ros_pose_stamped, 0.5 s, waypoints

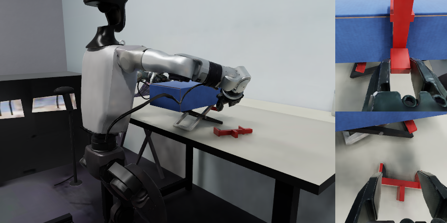R 273 -281 106, 40 61 -68, 91 -31 27, 43. L 271 -6 132, 1 -95 -30, -100 -1 0, 22. Camera -491 -902 317, 62 75 -23, 77 -64 0
right_pose: {position: {x: 0.2734, y: -0.2805, z: 0.1056}, orientation: {x: -0.713, y: -0.576, z: -0.381, w: 0.121}}
right_gripper: {position: 0.0434}
left_pose: {position: {x: 0.2705, y: -0.0058, z: 0.1322}, orientation: {x: 0.575, y: -0.567, z: 0.420, w: 0.414}}
left_gripper: {position: 0.0217}

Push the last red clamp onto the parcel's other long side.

right_pose: {position: {x: 0.2687, y: -0.3362, z: 0.0542}, orientation: {x: -0.873, y: -0.349, z: -0.314, w: 0.133}}
right_gripper: {position: 0.0374}
left_pose: {position: {x: 0.2706, y: -0.0057, z: 0.1321}, orientation: {x: 0.575, y: -0.567, z: 0.420, w: 0.413}}
left_gripper: {position: 0.0000}
